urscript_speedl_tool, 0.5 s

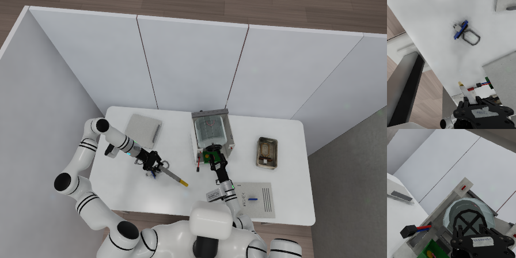R 130 1094 357, -29 0 96, 67 -71 20, 40. L -130 1007 274, 59 77 -25, 39 0 92, 21. Camera 1269, 2 91 41, 100 -2 0

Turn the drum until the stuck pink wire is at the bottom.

speedl(in_tool([0.001, 0.005, 0.021, -0.02, -0.02, -0.01]), a=5) # right
rq_move(87) # right
speedl(in_tool([0.000, 0.000, 0.000, 0.00, 0.00, 0.00]), a=5) # left
rq_move(255) # left
